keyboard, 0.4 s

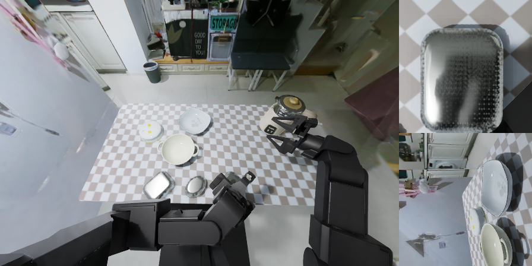R 270 378 234, -69 28 67, 24 96 -16, 99. L 119 510 35, 30 91 29, 69 0 -72, 100. Base. Camera 615, -1 87 50, 100 1 0

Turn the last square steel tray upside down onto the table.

esc
